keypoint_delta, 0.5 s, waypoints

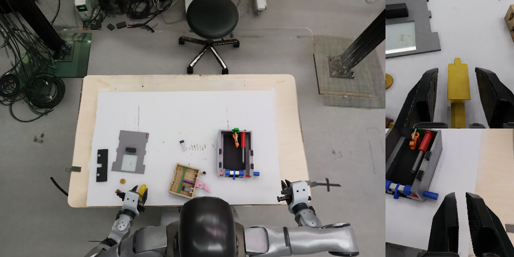R 329 945 108, -14 58 80, 98 -1 18, 9. L -189 1066 99, 25 52 82, 96 -1 -29, 36. Camera 1115, 1 95 31, 100 -1 0

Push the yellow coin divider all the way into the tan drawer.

R501499498506502499498502498 L501500502503502499494501501
